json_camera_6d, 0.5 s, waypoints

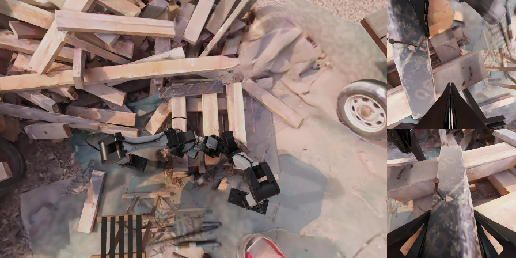R 69 92 1161, -74 -9 67, 30 -93 21, 75. L -56 118 1098, 18 36 91, -37 89 -28, 3. Camera 1168, 0 -21 -98
{"right": {"position": [0.069, 0.092, 1.161], "rotation": [-0.601, -0.352, -0.717, 0.299, -0.932, 0.207], "gripper": 0.075}, "left": {"position": [-0.056, 0.118, 1.098], "rotation": [0.912, 0.290, -0.292, -0.371, 0.886, -0.279], "gripper": 0.003}}

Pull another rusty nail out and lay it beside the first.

{"right": {"position": [0.085, 0.104, 1.183], "rotation": [-0.646, -0.430, -0.631, 0.363, -0.900, 0.241], "gripper": 0.034}, "left": {"position": [-0.069, 0.154, 1.111], "rotation": [0.933, 0.351, 0.085, -0.329, 0.923, -0.201], "gripper": 0.000}}
